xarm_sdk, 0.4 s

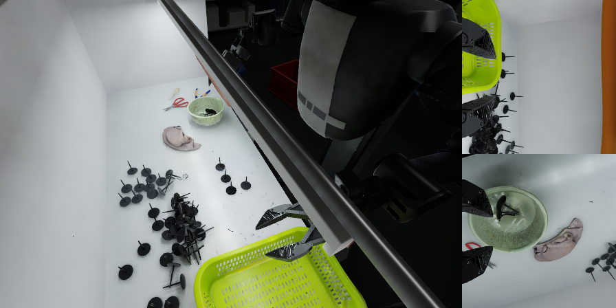R 201 -491 159, 62 0 -78, 74 -35 58, 44. L 382 228 207, 95 -16 -27, -17 -99 -1, 56. Camera 531 371 700, -29 -61 -74, -90 43 0
right.set_servo_cartesian([201.0, -490.6, 158.5, 143.5, -12.6, 73.9])
right.set_gripper_position(403)
left.set_servo_cartesian([382.3, 228.2, 207.2, -178.5, -74.4, -10.9])
left.set_gripper_position(515)

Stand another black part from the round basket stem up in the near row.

right.set_servo_cartesian([210.0, -489.7, 136.1, 146.5, -11.5, 71.1])
right.set_gripper_position(260)
left.set_servo_cartesian([382.3, 228.1, 207.2, -178.5, -74.4, -11.0])
left.set_gripper_position(513)
